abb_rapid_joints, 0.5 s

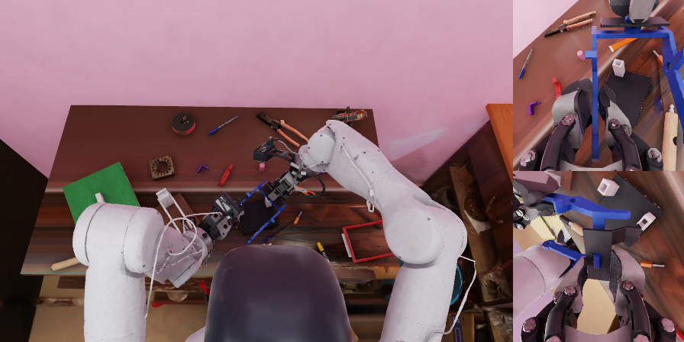R joints 40 -79 -59 -67 73 -34 62, 464 -54 183, -21 52 -83, 70 -51 -49, 25. L joints -48 -93 80 -126 -51 17 64, 438 50 162, 72 -59 -35, -69 -68 -26, 6. Camera 78 14 1111, 45 -2 -90, -1 -100 1
T_ROB_R: MoveAbsJ [39.6,-79.0,-59.5,-67.2,72.5,-34.2,62.3], vmax, fine, tool0;
T_ROB_R: g_MoveTo 25.3;
T_ROB_L: MoveAbsJ [-47.7,-93.0,80.3,-126.3,-51.5,17.2,63.6], vmax, fine, tool0;
T_ROB_L: g_MoveTo 6.2;

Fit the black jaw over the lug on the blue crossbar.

T_ROB_R: MoveAbsJ [39.0,-79.4,-59.7,-67.4,72.1,-34.1,61.3], vmax, fine, tool0;
T_ROB_R: g_MoveTo 0.0;
T_ROB_L: MoveAbsJ [-47.7,-93.0,80.1,-126.3,-51.5,17.2,63.6], vmax, fine, tool0;
T_ROB_L: g_MoveTo 0.0;
